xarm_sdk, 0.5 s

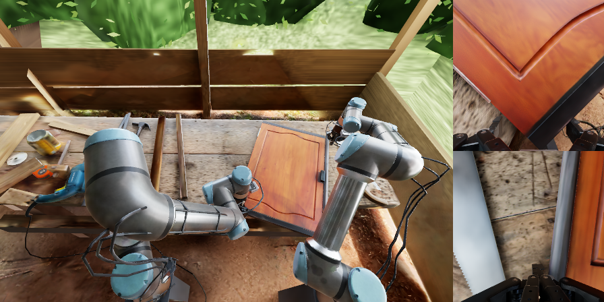R 782 -566 21, 0 0 -100, 17 98 0, 0. L 330 25 5, -1 0 -100, -88 -47 1, 87. Camera -61 77 939, 62 2 -78, 5 -100 2
right.set_servo_cartesian([781.9, -565.9, 21.4, -179.9, -0.2, 170.1])
right.set_gripper_position(2)
left.set_servo_cartesian([329.8, 24.6, 5.0, 179.7, 0.1, -62.2])
left.set_gripper_position(845)

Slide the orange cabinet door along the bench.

right.set_servo_cartesian([796.1, -564.4, 17.8, -179.9, -0.1, 170.0])
right.set_gripper_position(0)
left.set_servo_cartesian([316.1, -3.6, 6.9, 179.7, 0.0, -58.2])
left.set_gripper_position(849)
